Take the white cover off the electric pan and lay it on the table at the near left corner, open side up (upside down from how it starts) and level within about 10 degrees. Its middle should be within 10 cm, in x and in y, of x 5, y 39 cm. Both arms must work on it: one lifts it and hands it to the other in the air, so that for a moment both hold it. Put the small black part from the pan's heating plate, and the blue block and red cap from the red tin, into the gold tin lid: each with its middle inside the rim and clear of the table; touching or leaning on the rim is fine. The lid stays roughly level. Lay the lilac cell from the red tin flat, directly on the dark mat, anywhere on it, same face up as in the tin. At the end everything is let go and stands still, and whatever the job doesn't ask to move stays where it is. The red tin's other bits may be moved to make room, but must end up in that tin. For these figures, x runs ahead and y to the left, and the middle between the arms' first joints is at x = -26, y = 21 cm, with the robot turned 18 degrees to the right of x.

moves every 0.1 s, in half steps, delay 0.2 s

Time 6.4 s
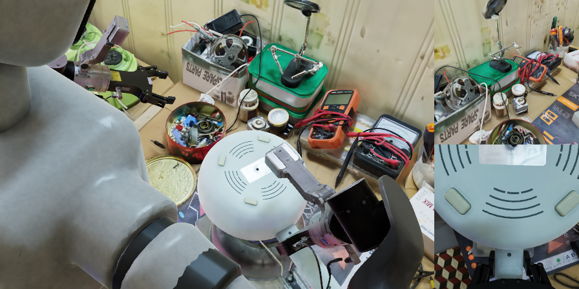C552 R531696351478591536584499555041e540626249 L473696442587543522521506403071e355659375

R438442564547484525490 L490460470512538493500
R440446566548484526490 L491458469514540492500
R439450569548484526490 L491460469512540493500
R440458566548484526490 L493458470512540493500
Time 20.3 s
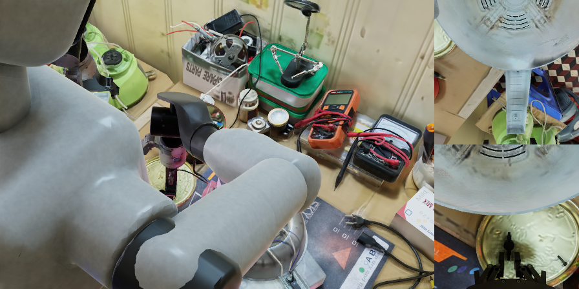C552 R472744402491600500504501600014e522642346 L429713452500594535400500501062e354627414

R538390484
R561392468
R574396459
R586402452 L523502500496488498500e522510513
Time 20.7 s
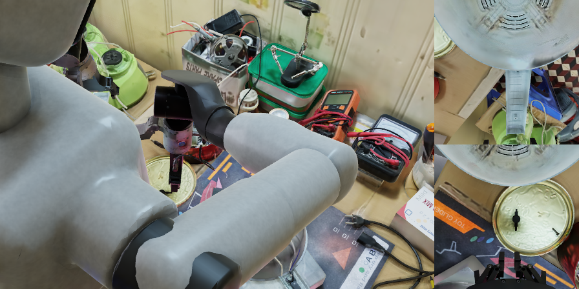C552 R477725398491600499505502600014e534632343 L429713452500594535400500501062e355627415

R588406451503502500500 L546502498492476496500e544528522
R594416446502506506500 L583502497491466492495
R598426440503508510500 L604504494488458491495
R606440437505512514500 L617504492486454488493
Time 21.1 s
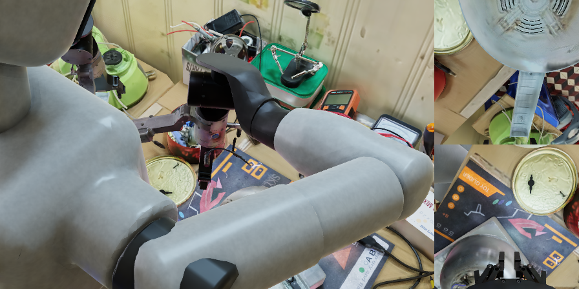C552 R494706387490599499505502600014e550620328 L434714452497595531401501488061e361630418

R607450433505516516500e541448358 L617498502490454490495
R598462438504516515500e524454373 L615498503488452491488
R593470447503514510500 L617500499487452493490
R550484470500508507500 L612502498488454491494
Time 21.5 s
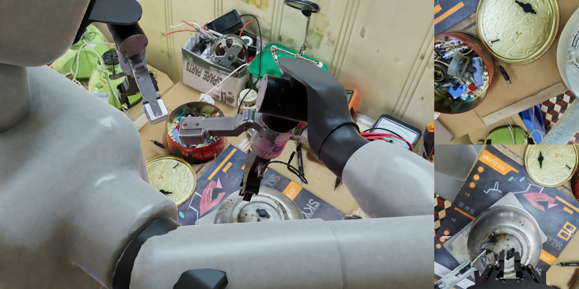C552 R514695373478598502513501599014e560611303 L456715450495598519412504453052e382634426

R518496494 L609502495488456491500
L584516494490466493500e583502497
L562524496494476495500e565496496
Re501486504 L526516501497488500500
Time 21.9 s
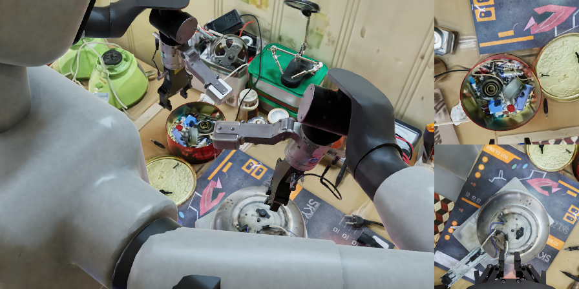C552 R523692367474597504518501598014e561607291 L480717449497600507435503424045e404636427

Re501486504 L510504497
hold
L503500498
L503500498
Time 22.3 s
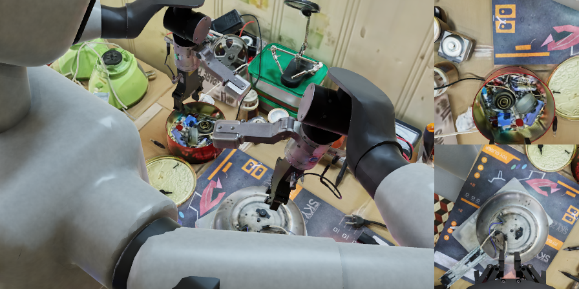C552 R523692368474597504518501598014e561606292 L483719449497600505439502421045e409635427

L503500498
hold
hold
hold
hold
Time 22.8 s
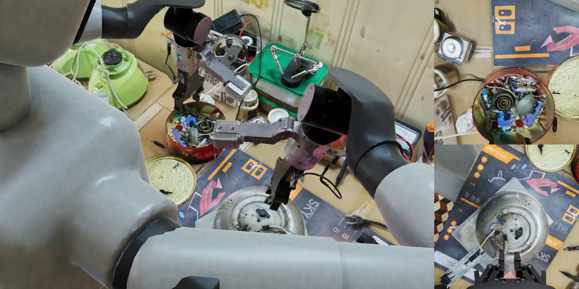C552 R523692368475597504518501598014e561606292 L483719449497600505439502421045e410635427

L503528498501502502500
L506556495
L501568492
L498566497500502503500e526510488
L497558502e526504491
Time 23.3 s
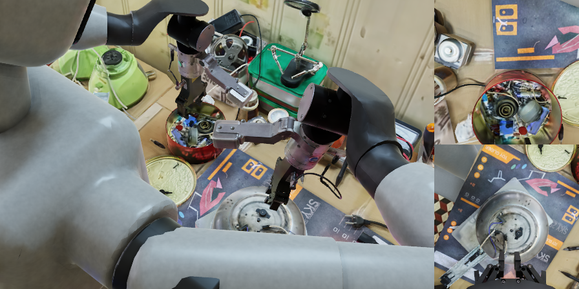C552 R523692368474597504518501598014e561606292 L485725449497600506438503421045e412637425

L497546512
L499536508
L496534501
L497522500498500501460
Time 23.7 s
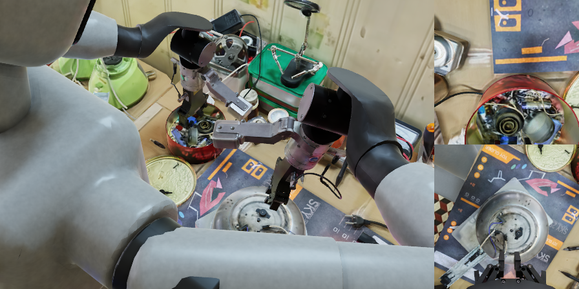C552 R523692368474597504518501598014e561606292 L485736450496600506437503422045e417640423

L498510497498500501460
L498504497500500500469
L498502497500500500475
L497502500500500500475
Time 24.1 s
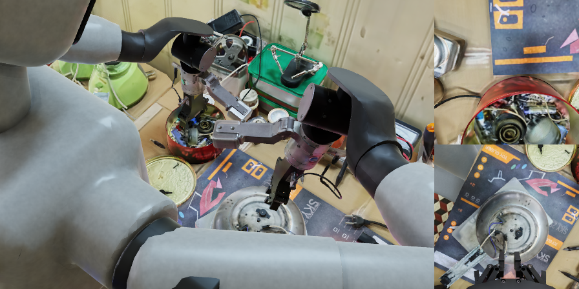C552 R523692368474597504518501598014e561606292 L485739450496600506437502422026e419641422

L496502501501500502475
L496502501
L497502500
hold
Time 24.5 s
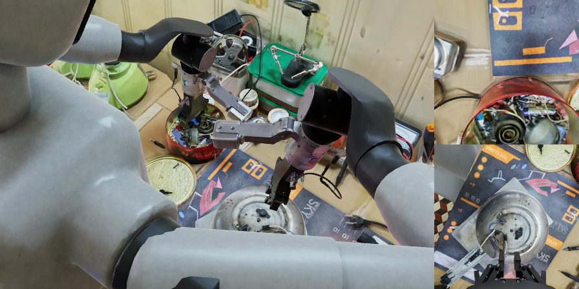C552 R523692368474597504518501598014e561606292 L485739450496600506437502422026e418641422

hold
L496480495
L497456492
L505430496
L507416500
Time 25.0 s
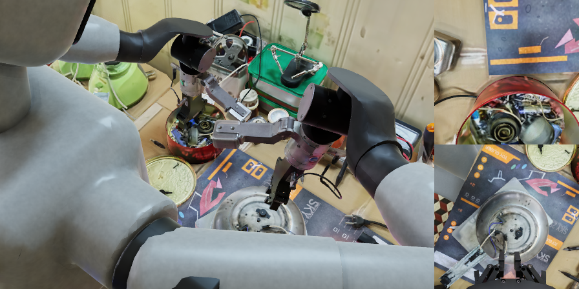C552 R523692368474597504518501598014e561606292 L484737449495600506437501422026e417640423

L486432468
L466452435e442464526
L447482404e436476518
L439494400
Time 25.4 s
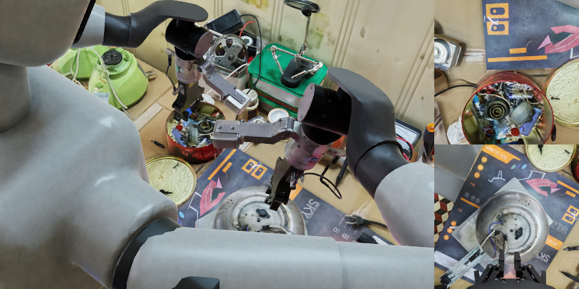C552 R523692368474597504518501598014e561606292 L481724443495600506438502421026e409635427

L436506390
L438512389
L455542418
L472570446
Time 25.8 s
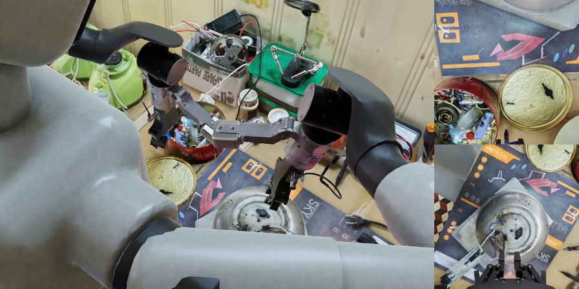C552 R523692368474597504518501598014e561606292 L469724423495600507438502422026e398634428

L485578474
L499574488
L504552499
L503534498
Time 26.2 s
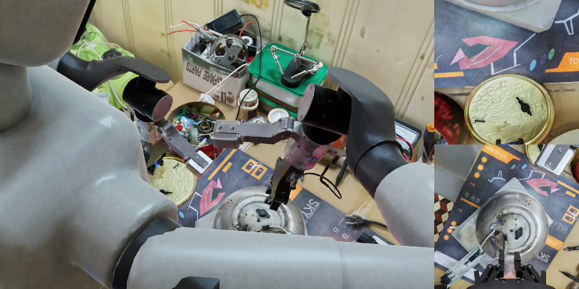C552 R523692368474597504518501598014e561606292 L463737414495600507437502422026e394642424

L507514500
L507502500
L508498501
L508498501
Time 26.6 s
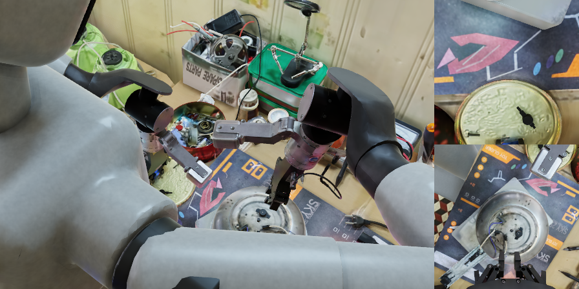C552 R523692368474597504518501598014e561606292 L463743413495600506437501422026e395646421

L508498501
L508496501
L506498501
L504498502
hold
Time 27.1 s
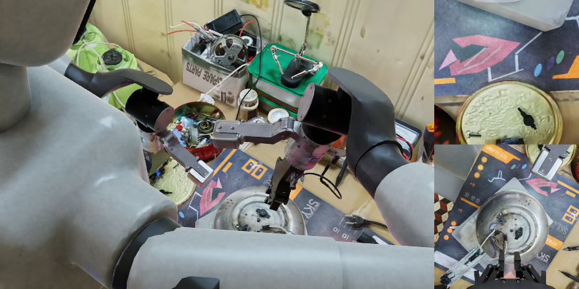C552 R523692368474597504518501598014e561606292 L463743413495600506437502422026e395646421

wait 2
L501500502500498500514
L500500500500498500511
L499500498500500500509
hold
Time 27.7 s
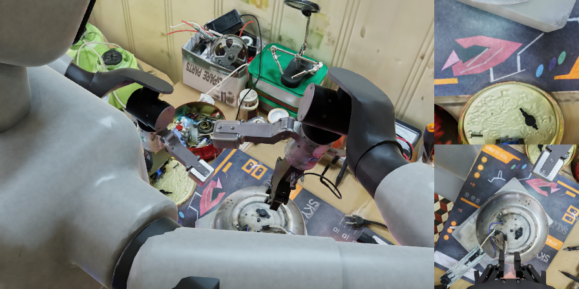C552 R523692368474597504518501598014e561606292 L464743414495600506437502422031e395646421

hold
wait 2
L499462498495496496500
L499424498490490493500
L513396520493474490500
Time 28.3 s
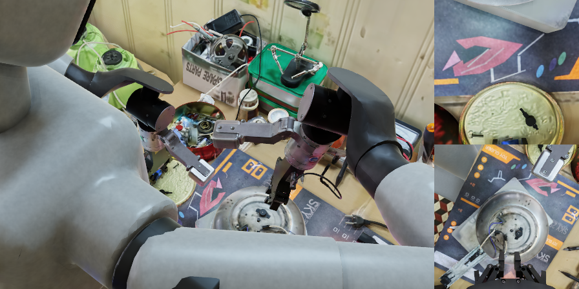C552 R523692368474597504518501598014e561606292 L463742413496600505438501422036e394645422

L522388529494462492500
L546426560493456490514
L536470548502468496514
L540494560499468496509e521590439
